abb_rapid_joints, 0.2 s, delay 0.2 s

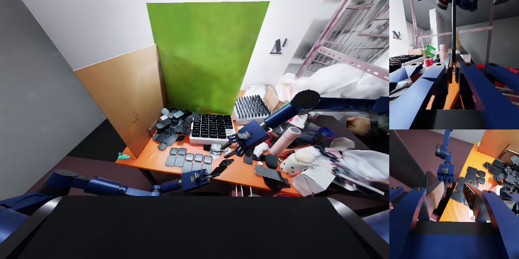R joints -6 13 -120 138 47 -69, 285 -137 251, -14 67 -73, 98 21 0, 37. L joints 62 84 -76 -48 -51 17, 235 -110 123, 18 -96 23, -98 -19 1, 3. Torso joints 18. Base. Camera 21 -1 682, 68 1 -73, 1 -100 0
T_ROB_R: MoveAbsJ [-5.6,13.1,-119.6,138.5,47.4,-69.4], vmax, fine, tool0;
T_ROB_R: g_MoveTo 37.0;
T_ROB_L: MoveAbsJ [62.3,84.2,-75.5,-48.1,-50.7,16.7], vmax, fine, tool0;
T_ROB_L: g_MoveTo 3.4;
Set_torso [18.3];
Set_base [0.0,0.0,0.0];

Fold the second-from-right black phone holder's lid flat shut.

T_ROB_R: MoveAbsJ [-7.3,10.6,-123.8,137.1,45.3,-69.0], vmax, fine, tool0;
T_ROB_R: g_MoveTo 38.0;
T_ROB_L: g_MoveTo 0.0;
